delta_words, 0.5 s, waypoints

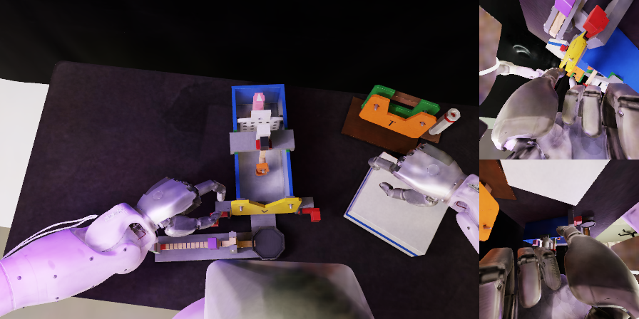R 295 864 224, -31 92 24, 40 36 -84, 27, tips -56 -76 196, -50 -109 196, -28 -77 100, -9 -79 93, 10 -87 83. L -42 874 163, 78 62 0, 13 -17 98, 20, tips -47 81 195, -46 108 194, -23 75 103, -3 77 97, 16 85 87. Camera 1045, 0 96 29, 100 0 0

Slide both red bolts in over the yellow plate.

R left 80 down 50 near 43 tipaway 7 ccw 33 tipright 17 open 1t500500500i500501500 L left 23 near 14 tipaway 21 cw 28 tipleft 18 open 2t501501500i500499500r500500500
